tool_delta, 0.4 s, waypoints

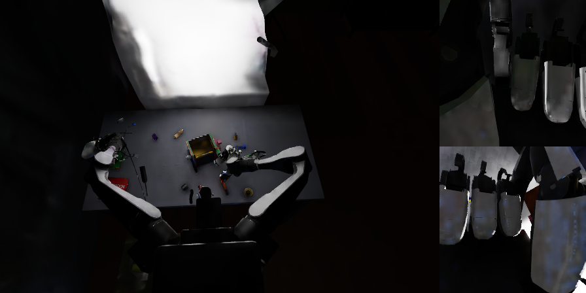R -5 1166 554, -86 46 25, -46 -45 -77, 0, tips 40 85 66, 40 60 72, 24 76 9, 40 74 -4, 55 73 -17. L -607 1170 579, -5 87 50, -100 -1 -8, 21, tips 33 -94 72, 32 -47 74, 19 -71 12, 33 -72 -1, 47 -71 -13. Camera 1194, 1 88 48, 100 -1 0

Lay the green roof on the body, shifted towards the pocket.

R517496494503505502500m500500500l500500500 L503500507499500500479t501506498i500496498
